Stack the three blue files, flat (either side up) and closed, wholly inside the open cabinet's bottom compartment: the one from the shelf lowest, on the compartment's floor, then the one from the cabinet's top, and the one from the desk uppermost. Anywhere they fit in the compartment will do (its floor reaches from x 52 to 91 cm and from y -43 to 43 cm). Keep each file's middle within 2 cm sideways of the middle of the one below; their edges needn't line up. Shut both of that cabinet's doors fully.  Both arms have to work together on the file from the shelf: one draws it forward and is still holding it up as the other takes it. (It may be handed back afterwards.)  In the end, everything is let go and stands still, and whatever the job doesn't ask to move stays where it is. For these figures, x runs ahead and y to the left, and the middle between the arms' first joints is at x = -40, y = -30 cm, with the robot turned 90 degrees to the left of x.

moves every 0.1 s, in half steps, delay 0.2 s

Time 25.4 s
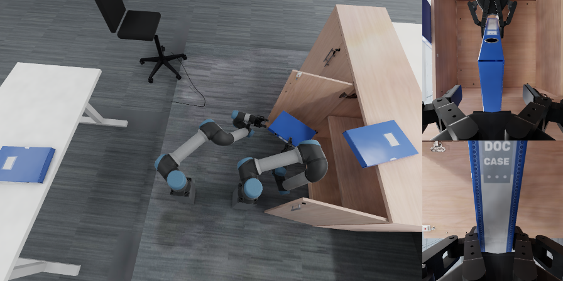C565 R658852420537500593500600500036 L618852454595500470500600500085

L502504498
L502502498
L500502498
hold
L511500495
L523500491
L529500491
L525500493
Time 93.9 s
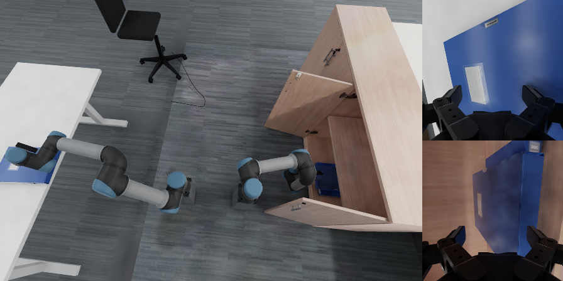C565 R745932368591540492460592503085 L218777337438577513576563484085

L514504498
L524504499
L534500498
L534496500
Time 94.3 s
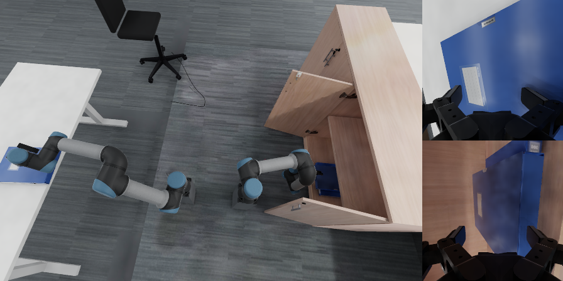C565 R745932368591540492460592503085 L220779336438578513576563484085

L536496500
L532496502
L532494502
L534494502
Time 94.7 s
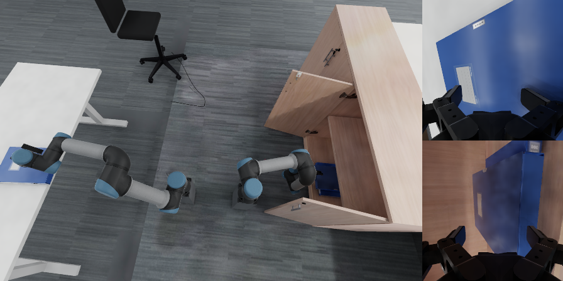C565 R745932368591540492460592503085 L226779336438578513576563484085

L536494502
L536496502
L535494504
L535494504
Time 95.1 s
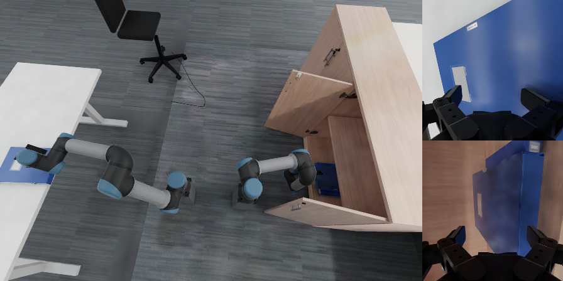C565 R745932368591540492460592503085 L231779335438578513576563484085

L535494504
L534496502
L534496502
L534496502
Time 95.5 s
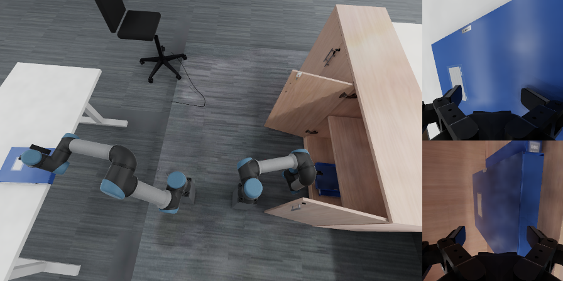C565 R745932368591540492460592503085 L237779335438578513576563484085

L532496502
L521492504
L510490503
L502478504
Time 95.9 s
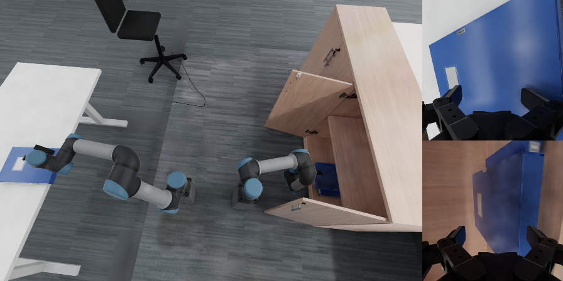C565 R745932368591540492460592503085 L242779335438578513576563484085

L502468504
L502460504
L502460504
L502468504
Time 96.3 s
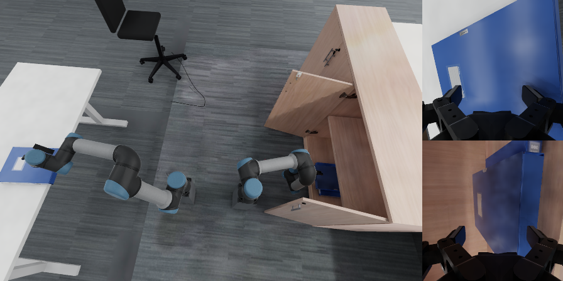C565 R745932368591540492460592503085 L242776335439578513576563484085

L502468504
L502464504
L500456504
L500454504
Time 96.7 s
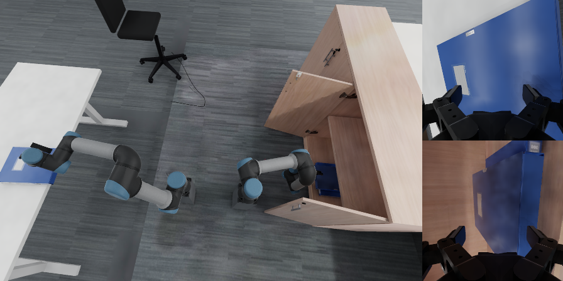C565 R745932368591540492460592503085 L243772335439578513576563484085

L502462504
L502474504
L502486504
L502488504
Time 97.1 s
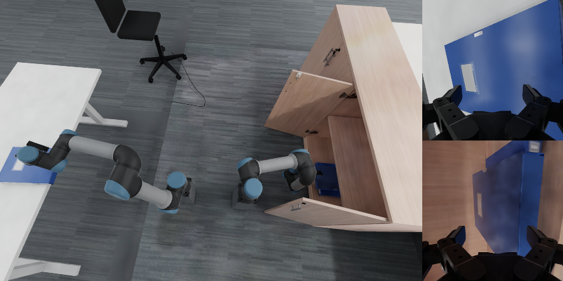C565 R745932368591540492460592503085 L243767335439578513576563484085

L502490504
L502490504
L502490504
L502492502
L500496502
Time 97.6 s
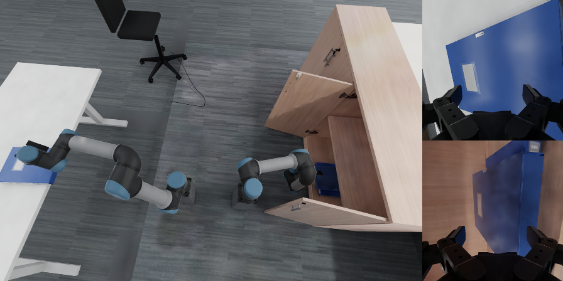C565 R745932368591540492460592503085 L243766335438578513576563484085

hold
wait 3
L478504501
L432520504
L392538505
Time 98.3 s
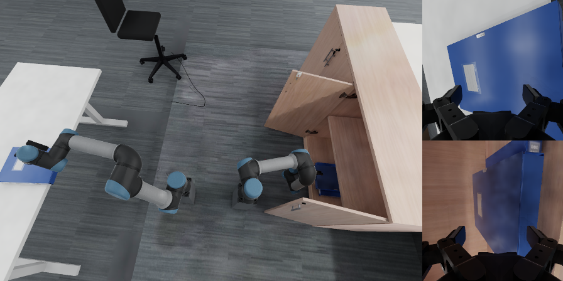C565 R745932368591540492460592503085 L243765336438578513576563484085

L400544504
L448532500
L486516498
L500508496
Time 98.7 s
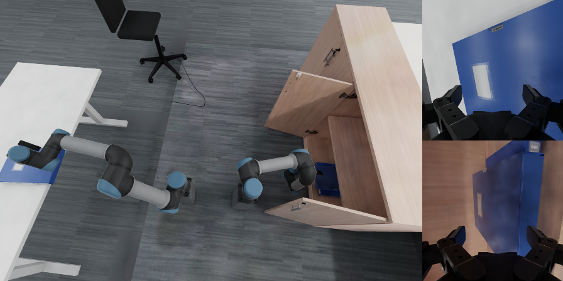C565 R745932368591540492460592503085 L227769337438577513576563484085

L498506496
L500508496
L500508496
L500506496
L500504498
L500502498
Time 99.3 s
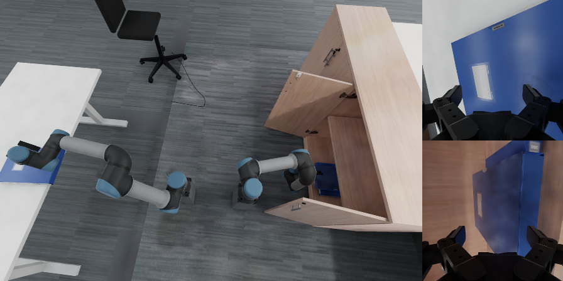C565 R745932368591540492460592503085 L226771337438578513576563484085

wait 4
L500514500
L500526500
L500524500
L500520500
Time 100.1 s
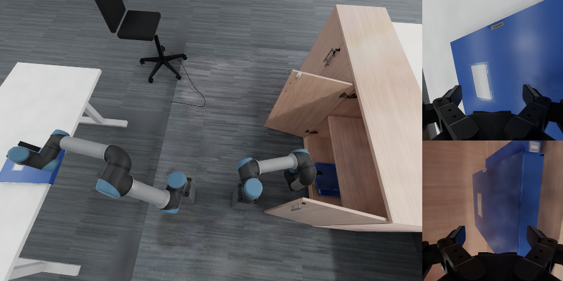C565 R745932368591540492460592503085 L226772336438578513576563484085

L500522500
L500528500
L500526500
L500518500
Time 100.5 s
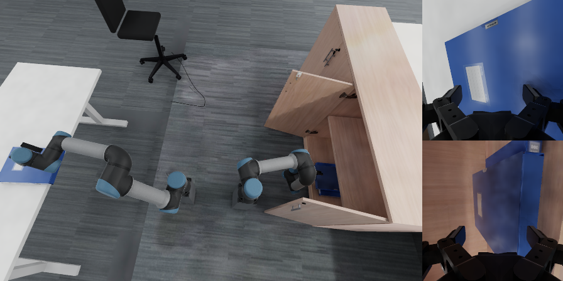C565 R745932368591540492460592503085 L226776336438577513576563484085

L500512500
L512506499
L524506499
L534502498
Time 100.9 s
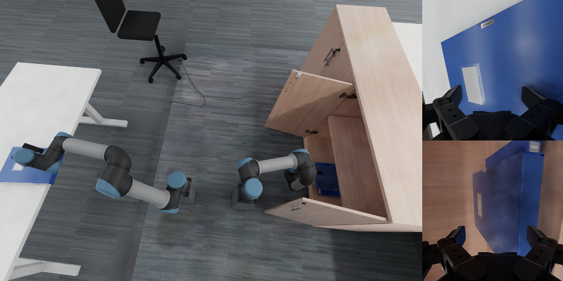C565 R745932368591540492460592503085 L226778336438577513576563484085

L534498500
L534496500
L534494502
L534494502
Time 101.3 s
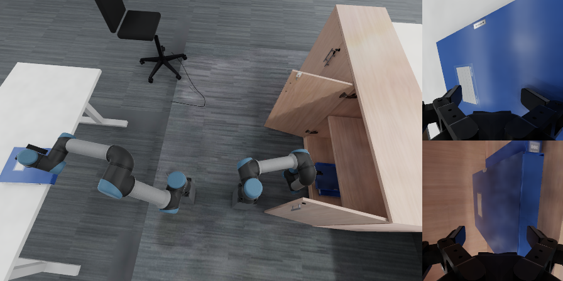C565 R745932368591540492460592503085 L232779336438578513576563484085

L534494502
L534494502
L536494502
L537494504
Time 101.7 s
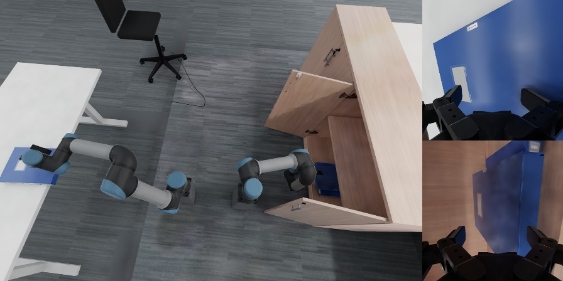C565 R745932368591540492460592503085 L237779335439578513576563484085

L525492503
L513488505
L502478504
L502466504
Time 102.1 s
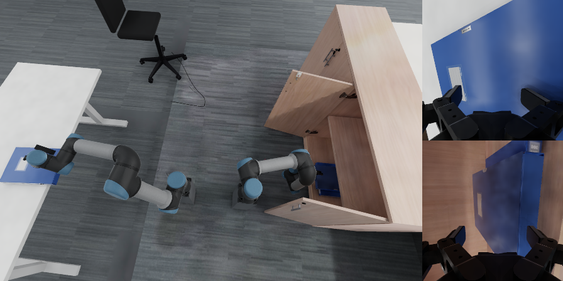C565 R745932368591540492460592503085 L242779335439578513576563484085

L502458504
L502456502
L502466504
L500464504
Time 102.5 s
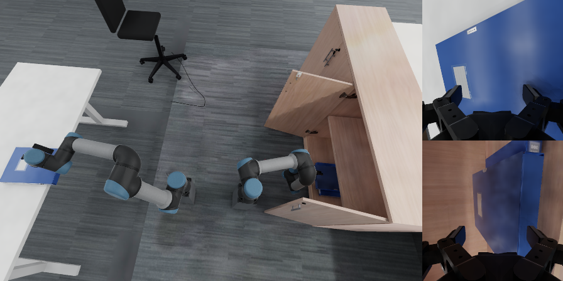C565 R745932368591540492460592503085 L243774335439578513576562484085

L502462502
L502454502
L502454502
L502460502
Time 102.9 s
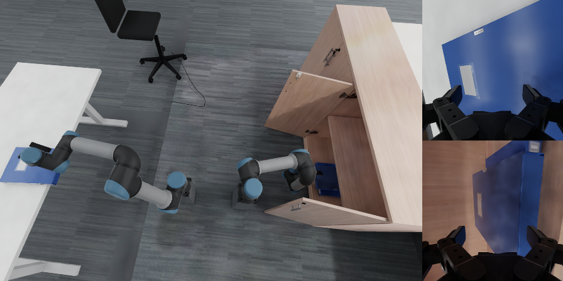C565 R745932368591540492460592503085 L243770335439578513576562484085

L502472502
L502482502
L502486502
L502486502
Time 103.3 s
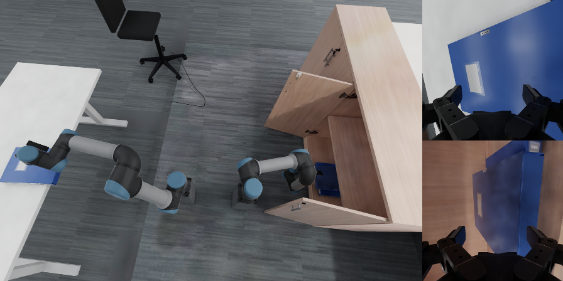C565 R745932368591540492460592503085 L243766335439578513576562484085

L502488502
L502488502
L500492502
L500494502
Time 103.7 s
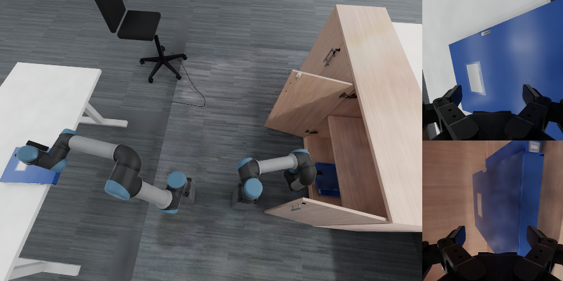C565 R745932368591540492460592503085 L243765335439578513576563484085

hold
hold
hold
hold
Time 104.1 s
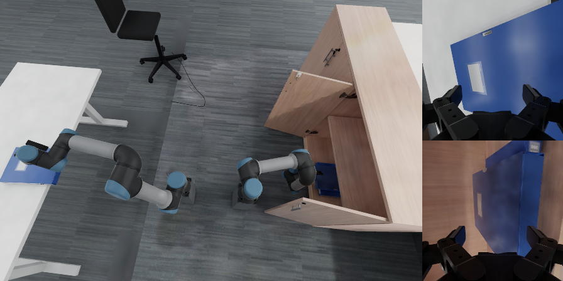C565 R745932368591540492460592503085 L243765336438578513576563484085

L502500502
L513502509496496504500
L528502515495490513500
L545502521492482519500
L561502521493478525500
L577502519493474529500
L592502509498472534500
